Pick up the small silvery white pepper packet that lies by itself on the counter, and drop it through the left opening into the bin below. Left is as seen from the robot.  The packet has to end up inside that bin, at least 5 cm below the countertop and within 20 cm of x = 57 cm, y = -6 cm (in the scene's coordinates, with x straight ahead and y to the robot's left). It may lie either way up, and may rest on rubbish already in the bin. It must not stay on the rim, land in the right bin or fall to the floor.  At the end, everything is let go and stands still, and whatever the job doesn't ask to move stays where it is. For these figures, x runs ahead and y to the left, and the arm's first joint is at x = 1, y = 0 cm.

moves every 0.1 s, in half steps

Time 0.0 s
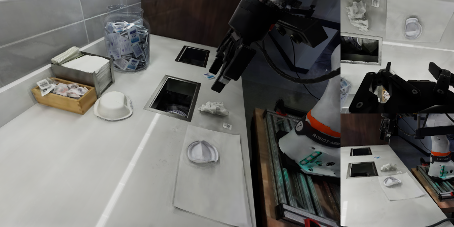C542 R529550332472596498486494401087e662456331

R518516510500504494494
R534534518501508490494
R552552531500512484485
R564560539500514479489
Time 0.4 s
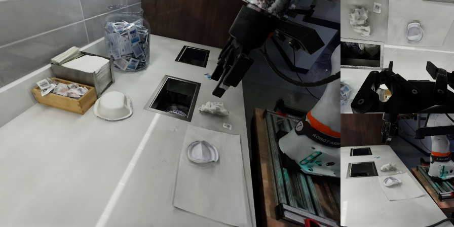C542 R532554334475597499484495401079e662456330

R569560540500514479492
R569560540500516479489
R570560541500516479489
R569560540501516477489
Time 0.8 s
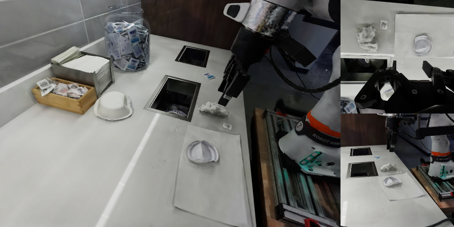C542 R542565339486599499476496403062e662456329

R567562541499516476484
R566564540499516476490
R563566537498514477493
R560570538499514483500
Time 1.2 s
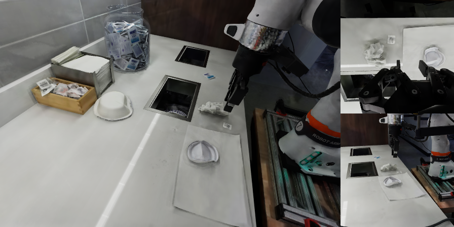C542 R552575344496600499470498405049e659455328

R554570535499516489500
R545566533501514493500
R532552527503512497500
R525544523501510498500
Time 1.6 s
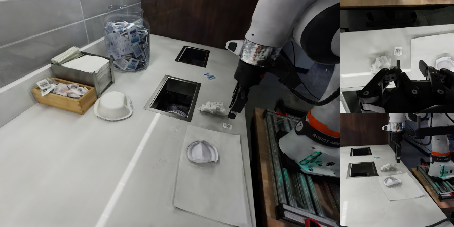C542 R559584348500600498464498407049e656454328

R517538520502508501500
R514534517502508501500
R513530516502508501500
R510526513502506501500
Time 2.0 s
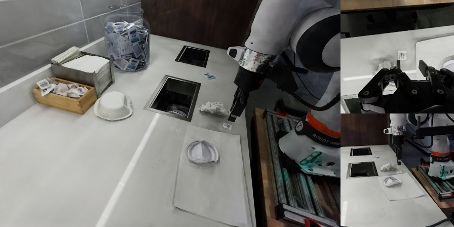C542 R561589350501600498460498408049e653454325

R507524511e453522361
R505522512503502503500e457530356
R507520516e462532374
R507514519503502503500
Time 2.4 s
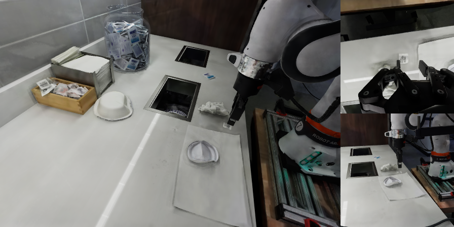C542 R562593350500600498458498409049e646456310

R504502514
R502496507
R502492501
R501492498
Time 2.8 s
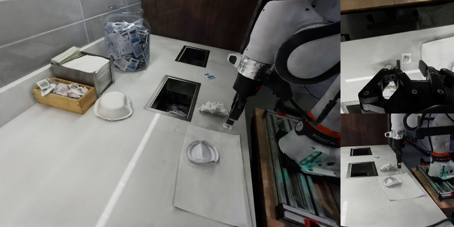C542 R563594352500600499458499409049e644457305

R501492498
R501494498
R503494497
R503494497
R503494500
R503492500
R503492500
R503492500
R503494500
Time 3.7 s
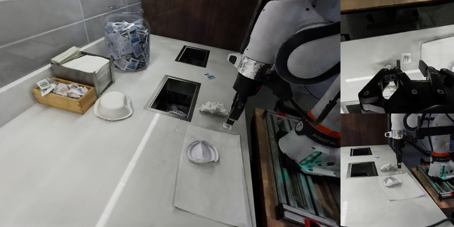C542 R563594352500600499458499409049e644457305

R503494500
R500494500
R501494498
R501494498
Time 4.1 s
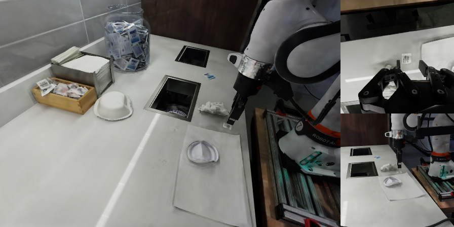C542 R563594352500600499458499409049e645458304

R501496498
R500496500
R500496500
R500496500
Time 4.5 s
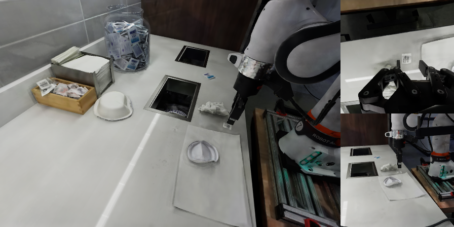C542 R563594352500600499458499409049e645458304

R500496500
R500496497
R500496497
R498496499
R498496499
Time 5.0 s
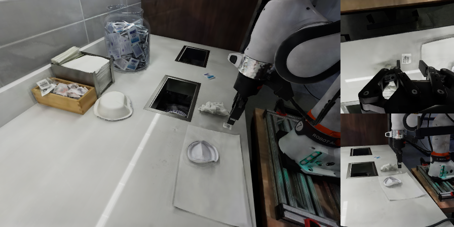C542 R563594352500600499458499409049e645458303

R498496499
R498496499
R500502500
R502508501
R502510501
R503514503
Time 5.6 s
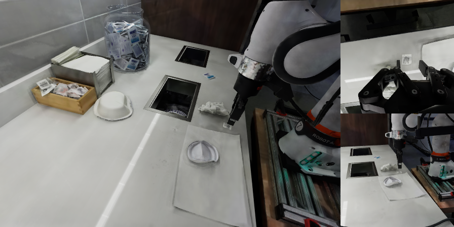C542 R563594352500600498458498409049e644459302

R503516503
R503516503
R502516504
R500518503
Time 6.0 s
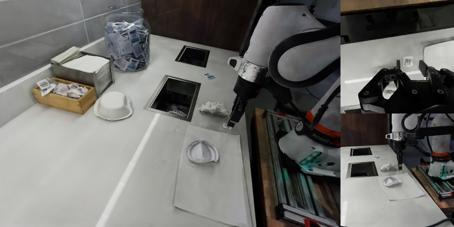C542 R564597352500600498458498409049e641460299

R500516503
R497518503
R496522502
R495520503
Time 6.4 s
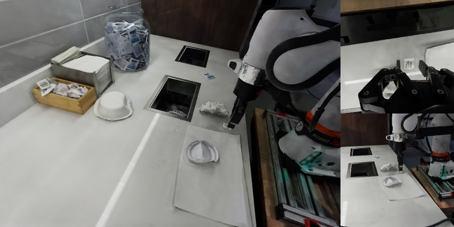C542 R565599352501600498458499409049e639460298

R493520502
R492520501
R490520502
R490520502e464486522
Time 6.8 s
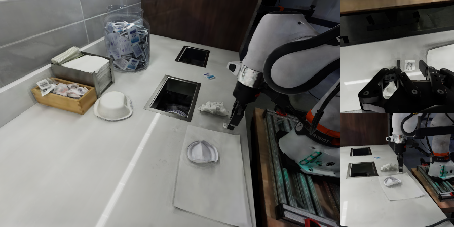C542 R565600352501600498458499409049e636459299

R490520502e462488520
R489520501
R487518502
R487518500
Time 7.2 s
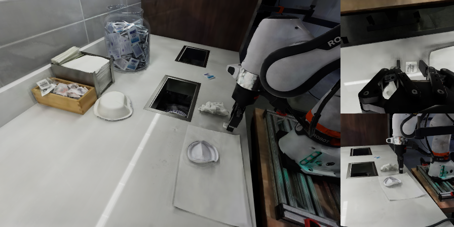C542 R566603352501600499458499409049e633458300

R487520500
R487520500
R500500500500500500500
hold
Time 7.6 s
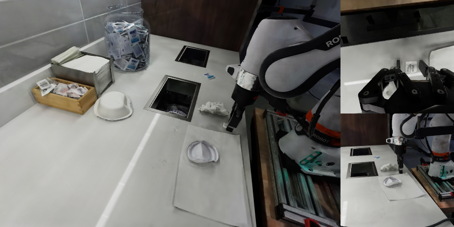C542 R565603352501600499458499409049e632458300

hold
hold
R499502502502500501494
R499504502500500503494
R499504502500500503490
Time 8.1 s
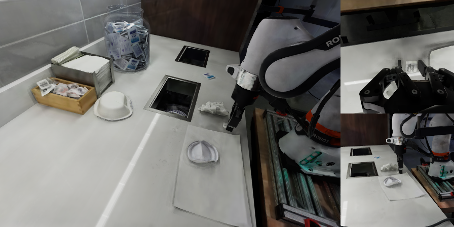C542 R565603352501600499458499409044e632458300

R499504502500500503495e498504493
R500504500502500501492e496504492
R500500500
hold
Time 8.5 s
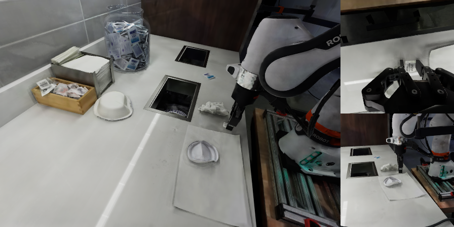C542 R565603352500600499458499409034e633459299

R500488500
R501488498
R501490498e516506490
R500492500e515504494
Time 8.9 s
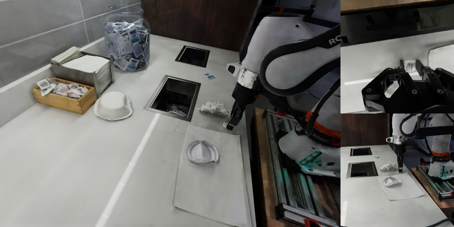C542 R565602352500600499457499409034e634460297

R500494500e510500501
R501496498e507498504
R503496497e506498505
R503498497
Re506506492
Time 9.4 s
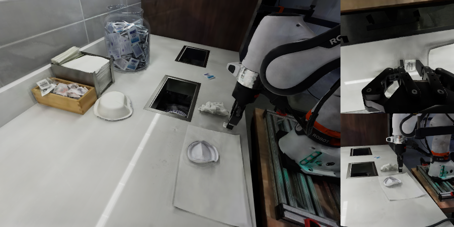C542 R565601352500600499458499409034e635460297

R501500498
R501502498
hold
hold
R502502501500500500490
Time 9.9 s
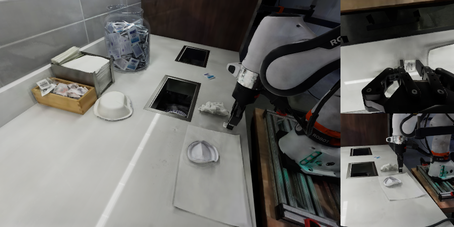C542 R565602352500600499458499409034e635460297

R502502501500500500490e499510483
R502502501500500500468e499510483
R502500501500500500475
R500498503500500500477
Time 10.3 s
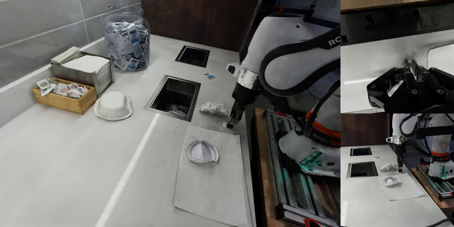C542 R565602352500600499458499409013e634461295

R503500503500500500486
R503500503
hold
hold
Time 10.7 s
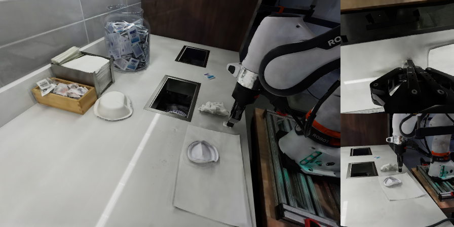C542 R565602352499600499458499409000e634461295

hold
hold
hold
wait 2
R502480501
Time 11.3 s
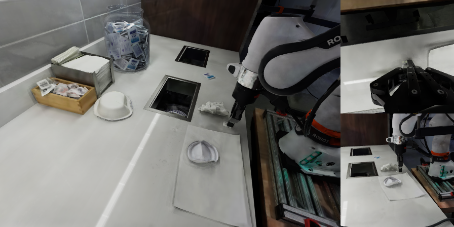C542 R565602352500600498458498409000e634461295

R502460501
R491430511
R480406520
R480422517
